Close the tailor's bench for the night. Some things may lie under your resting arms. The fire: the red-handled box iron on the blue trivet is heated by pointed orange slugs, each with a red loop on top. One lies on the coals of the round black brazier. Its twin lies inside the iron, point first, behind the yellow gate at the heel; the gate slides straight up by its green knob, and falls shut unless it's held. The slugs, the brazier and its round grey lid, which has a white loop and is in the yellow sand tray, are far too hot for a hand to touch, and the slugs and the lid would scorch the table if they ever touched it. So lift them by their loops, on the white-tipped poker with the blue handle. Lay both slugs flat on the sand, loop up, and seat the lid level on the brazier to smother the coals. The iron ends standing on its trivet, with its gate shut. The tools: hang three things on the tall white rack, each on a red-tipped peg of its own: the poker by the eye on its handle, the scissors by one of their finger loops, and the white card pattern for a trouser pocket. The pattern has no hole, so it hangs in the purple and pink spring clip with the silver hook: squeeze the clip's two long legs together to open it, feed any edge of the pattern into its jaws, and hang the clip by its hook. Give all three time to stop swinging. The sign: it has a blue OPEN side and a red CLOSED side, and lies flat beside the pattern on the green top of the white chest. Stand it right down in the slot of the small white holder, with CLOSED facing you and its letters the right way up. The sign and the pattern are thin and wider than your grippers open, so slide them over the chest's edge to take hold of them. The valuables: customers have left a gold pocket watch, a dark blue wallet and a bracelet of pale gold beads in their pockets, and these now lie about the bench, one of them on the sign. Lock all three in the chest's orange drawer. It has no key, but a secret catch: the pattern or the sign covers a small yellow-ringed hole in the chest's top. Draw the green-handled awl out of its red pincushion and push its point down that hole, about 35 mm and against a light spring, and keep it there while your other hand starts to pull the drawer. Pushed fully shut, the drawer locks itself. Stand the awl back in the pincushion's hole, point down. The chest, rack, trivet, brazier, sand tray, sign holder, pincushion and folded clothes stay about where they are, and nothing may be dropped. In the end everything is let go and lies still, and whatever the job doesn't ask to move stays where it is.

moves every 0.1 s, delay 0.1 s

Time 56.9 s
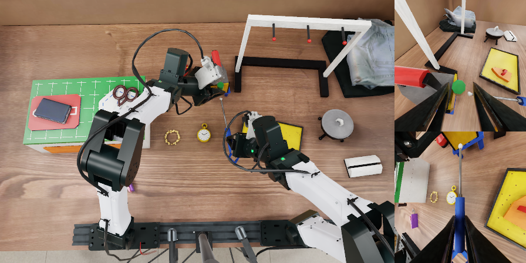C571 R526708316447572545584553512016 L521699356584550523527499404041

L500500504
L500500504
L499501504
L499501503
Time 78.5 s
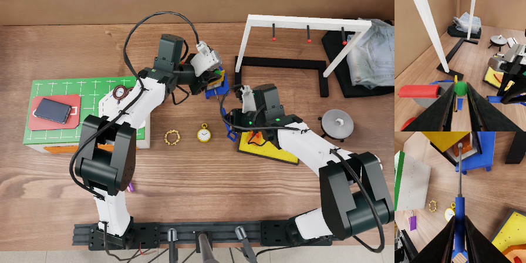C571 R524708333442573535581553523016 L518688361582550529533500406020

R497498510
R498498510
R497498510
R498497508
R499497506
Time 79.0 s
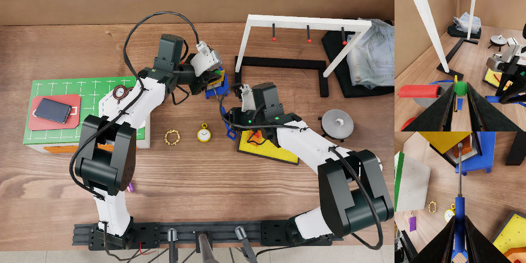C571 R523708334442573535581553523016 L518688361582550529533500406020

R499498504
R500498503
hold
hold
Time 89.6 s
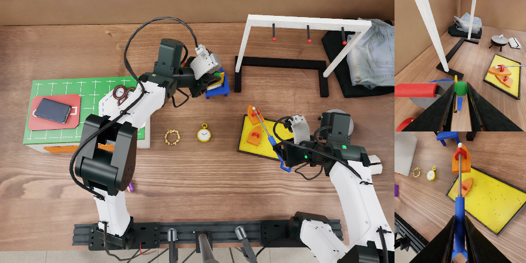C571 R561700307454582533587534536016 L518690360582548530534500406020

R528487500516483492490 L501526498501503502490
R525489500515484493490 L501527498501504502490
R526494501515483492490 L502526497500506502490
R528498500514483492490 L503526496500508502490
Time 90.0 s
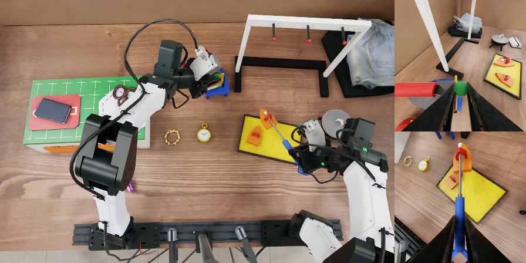C571 R571701304458583535586524546016 L518692360582548530534500406020

R525498500512485493490 L503524495501508502490
R525502500512484492490 L504521496501509502490
R527505499513484492490 L504518497501510502490
R524505500511486493490 L504518499501509501490
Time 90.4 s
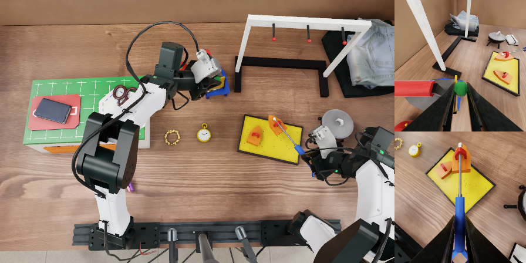C571 R582704301461585537583515554016 L518694359583549526529500404020

R520508501510487493490 L504516500501509500490
R517510502508489493490 L505514499501509500490
R515512501506491494490 L505512499501509500490
R510512499504493496490 L506513499501508500490
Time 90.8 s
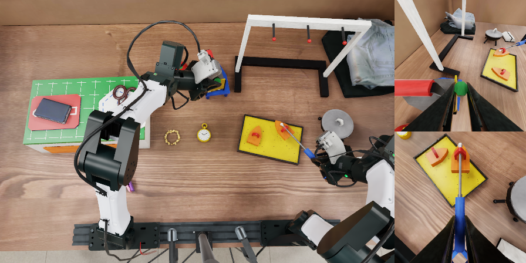C571 R590708301464585538579505562016 L519695358584550522525501403020

R504509498503494498490 L505515500501507500490
R498509500502495499490 L505515500500507500490
R495509502502495499490 L506515500500507500490
R494509502501496500490 L506515500500507500490
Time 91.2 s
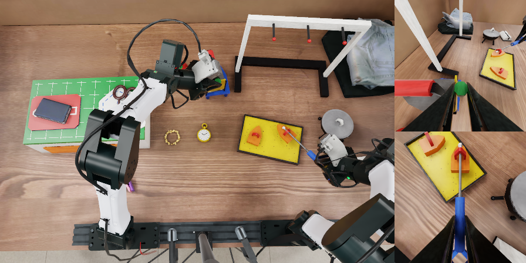C571 R593711300467586538576501565016 L519695358585550518521501402020

R493509502501496501490 L505513500499506499490
R492507503501496501490 L505508500499505499490
R491507503501496501490 L504507500499504499490
R492508502501497501490 L504507500499503499490
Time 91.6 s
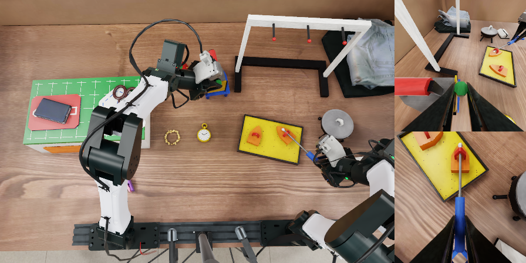C571 R593714300468587537576500565016 L519697357585551515517500402020

R492507502501497502490 L504507500
R492504501501497502490 L503506500
R492502501501497502490 L502503500
R492501502502498502490
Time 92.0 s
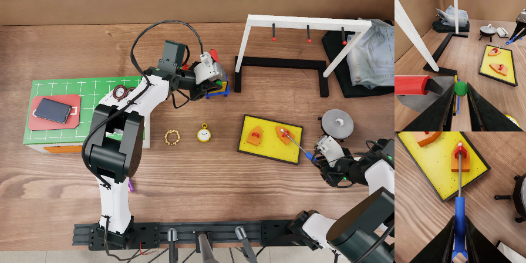C571 R593716300468587537575500566016 L520699358585550513515500401020

R492501502502498502490
R492501502501498502490
R493499502502498502490
R496499502
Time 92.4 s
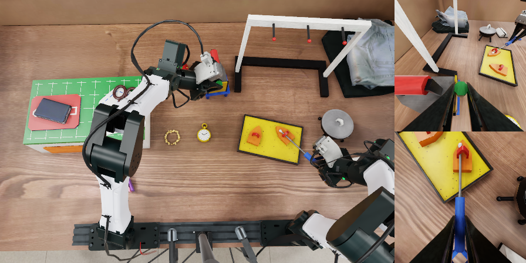C571 R592716300467587537575500567016 L520698358586550513515501401020

R497499502
R498499501
hold
hold
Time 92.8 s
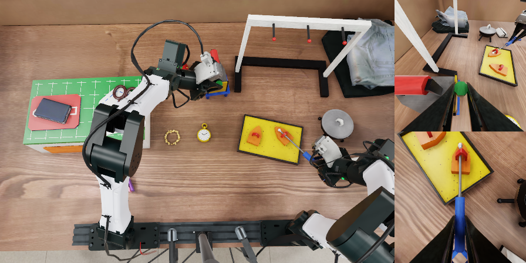C571 R591716300466586538574500567016 L520698358586550513515501401020

hold
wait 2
R503500498
R505500497499501499490
R505500497
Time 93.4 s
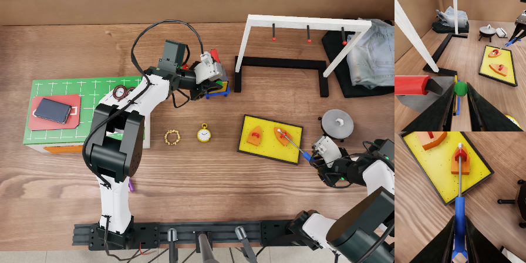C571 R591716300466586538574500567016 L520698358586550513515500401020

R506501495
R508501494
R507501494
R505501496
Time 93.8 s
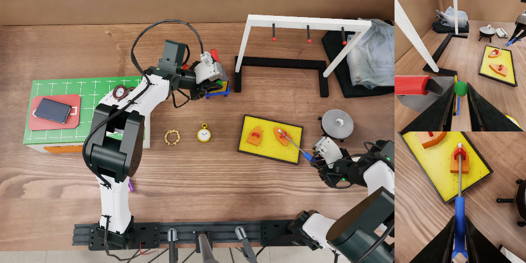C571 R592716300466586538574499568016 L520698358586550513515500401020

R504501496
R504501496498502501490
R504501496498502501490
R503501497498502501490
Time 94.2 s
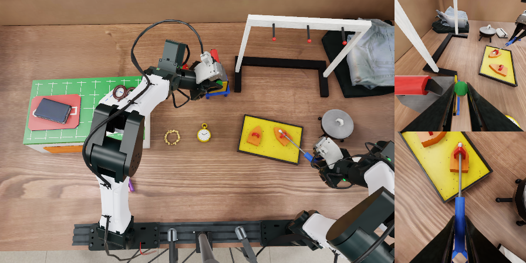C571 R592716300466586539573498568016 L520698358586550513515500401020

R503501498
R503500499
R503499500
R503499501
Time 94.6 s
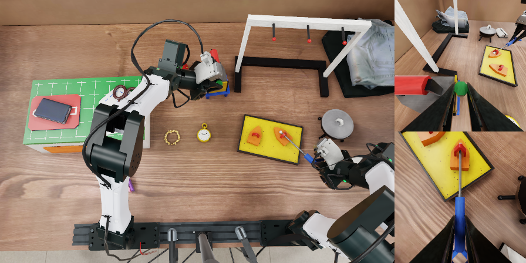C571 R592717299466586538574500567016 L520698358586550513515500401020

R503499502
R503499502
R503498502
R503499501
R502499501
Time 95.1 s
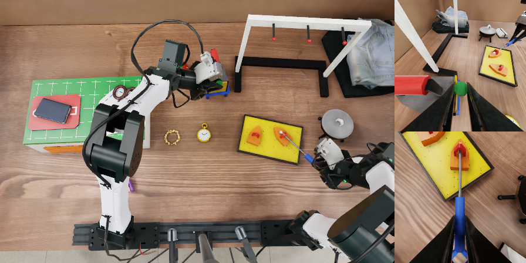C571 R593717299466586538574500567016 L520698358586550513515500401020

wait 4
R501500498
R502501496
R503501494
R503501493500498500490
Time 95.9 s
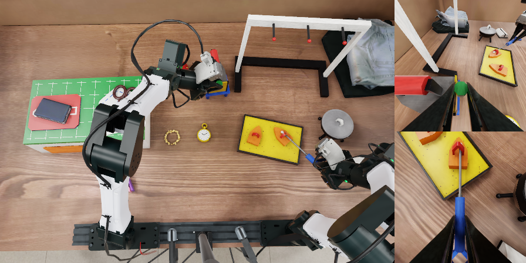C571 R594717299467586538575500566016 L520698358586550513515500401020

R503501493
R503501493
R504501493
R504501493501499500490
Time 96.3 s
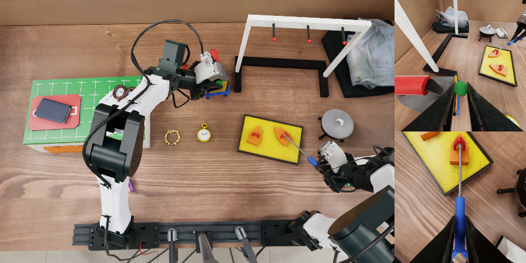C571 R595717296466586537575500566016 L520698358586550513515500401020

R504501493
R503501493500500500490
R501501495
R500501497
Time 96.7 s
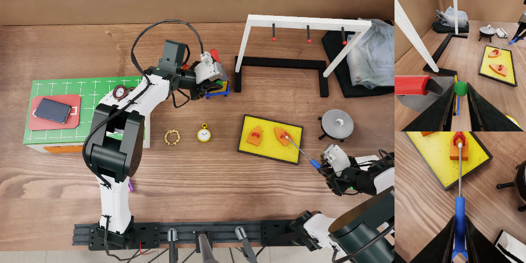C571 R597717294467586538575500566016 L520698358586550513515500401020

R499501498
R499501498
R499501498
R499501499
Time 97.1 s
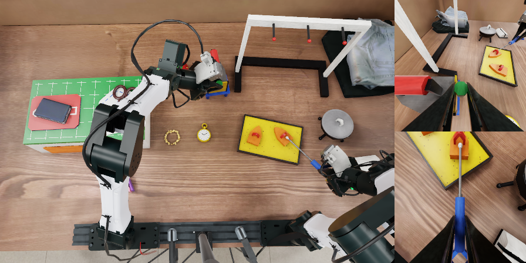C571 R597717294467586538575499566016 L520698358586550513515500401020

hold
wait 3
R504497494 L500501499500500500523
R509494489 L500501500500500500523
R510481490500499499490 L499501500501500501518
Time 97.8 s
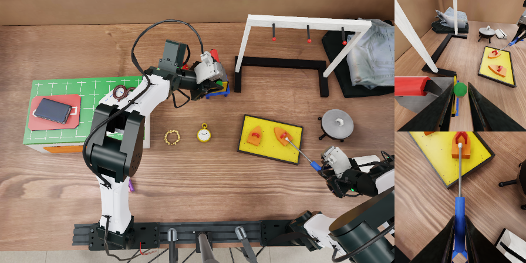C571 R597717292466586537576502566016 L522698356587549511514497401032

R509469493500498498490 L492503507504498503500
R493461496496502500490 L491492509507497503500
R479458498492507501490 L491481509510497502500
R467459500488512504490 L484468506509498502500
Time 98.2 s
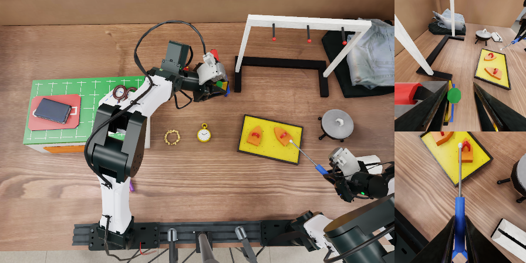C571 R595707288462586533576509565016 L523698355587548509513495401041

R463462502486516506490 L476456504508498502500
R462464505484519507490 L467441503508498501500
R460465506483520508490 L462431504510498500500
R462468508484521508490 L468435500518497497500
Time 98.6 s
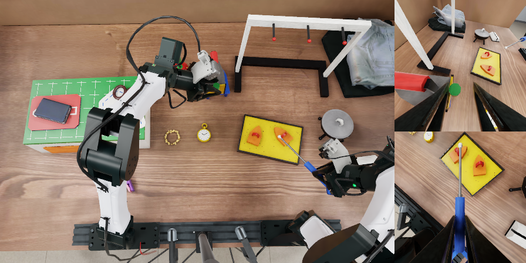C571 R582694288458588523579523557016 L516693353585552507515489402042

R465472509485521508490 L476444496524496495500
R471477509487520507490 L482461489521496496500
R469477510488519508490 L486478484516494497500
R465475511488518509490 L487485485516491497500
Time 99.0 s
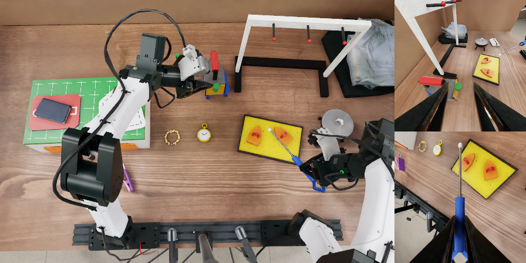C571 R571686290455588515584536541016 L511678351588544519517508402042

R466475511489517509490 L487487485513490497500
R464476512488517510490 L487485486514489498500
R462477513487517510490 L487485487515488498500
R463478513487516510490 L487487488515488498500
